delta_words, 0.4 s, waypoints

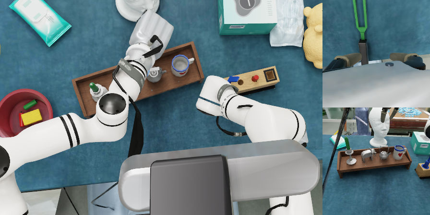R 341 1024 74, -2 98 -20, 100 1 -6, 46, tips -6 65 132, -6 133 139, -13 89 82, -31 89 77, -50 95 73. L -21 853 285, -14 99 1, 46 6 89, 61, tips -6 53 131, -6 134 139, 6 83 82, 24 84 76, 43 90 74. Camera 1111, 0 99 15, 100 0 0

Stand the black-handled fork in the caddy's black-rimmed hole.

R left 32 down 38 near 19 tipaway 0 close 2t500500500i500500500 L left 61 up 6 near 20 ccw 2 tipright 2 open 7i500499500r500500500l500500500
